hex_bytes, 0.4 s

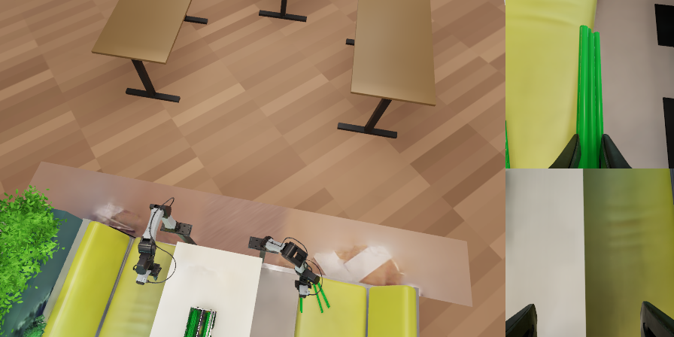R -579 1852 165, -11 82 -56, -98 0 19, 68. L 320 2204 87, -8 66 -75, -100 -4 7, 15. Camera 2421, 0 91 41, 100 0 0

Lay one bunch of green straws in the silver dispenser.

8008008008008008004E1C4FAD157F7BF7E184FDCA
